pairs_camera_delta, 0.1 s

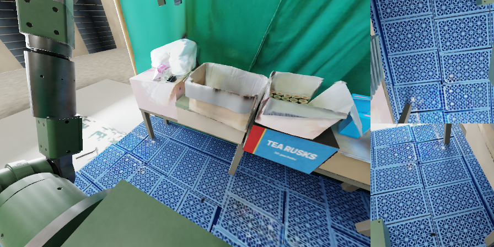R 358 -69 213, -59 6 81, 69 -49 54, 86. L -42 -339 341, 17 78 61, -62 56 -55, 58. Base. Head 29 40. Camera 583, -3 -76 -65

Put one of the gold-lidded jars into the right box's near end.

R: position x=+0 y=+0 z=+0 grip=-1 | L: position x=+0 y=+0 z=+0 rotation rx=+0.1 ry=-0.1 rz=-0.1 grip=-2 | base forward=+8 left=-6 turn_left=+0.0
